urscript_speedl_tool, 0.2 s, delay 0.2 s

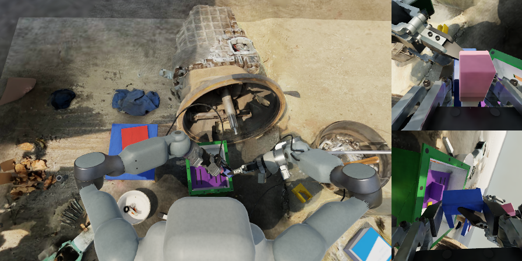R 146 1338 340, -89 42 -18, -34 -88 -33, 52. L 142 1337 338, 75 61 -26, -60 48 -64, 26. Camera 1583, -1 93 38, 100 1 0

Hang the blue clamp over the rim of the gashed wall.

speedl(in_tool([0.000, 0.003, 0.004, -0.01, 0.01, -0.01]), a=5) # right
rq_move(76) # right
speedl(in_tool([0.003, 0.000, 0.004, 0.00, 0.00, 0.00]), a=5) # left
rq_move(255) # left
